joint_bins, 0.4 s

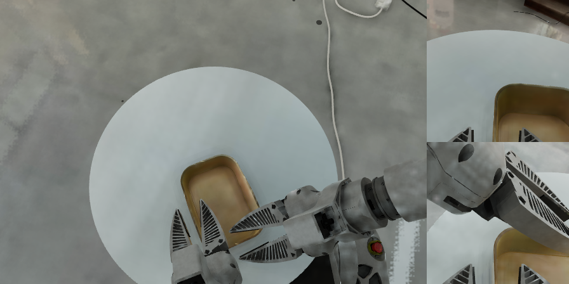R joints -36 -38 -70 -105 16 -22 56, 384 141 63, -17 69 -70, 92 36 14, 39. L joints 124 -3 10 -148 -21 45 37, 433 233 59, 79 22 -57, 36 -92 15, 38. Camera 328 185 705, 35 2 -94, 2 -100 -1

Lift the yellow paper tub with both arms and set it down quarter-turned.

126 134 125 134 125 130 125 84 122 128 125 139 128 123 124 84
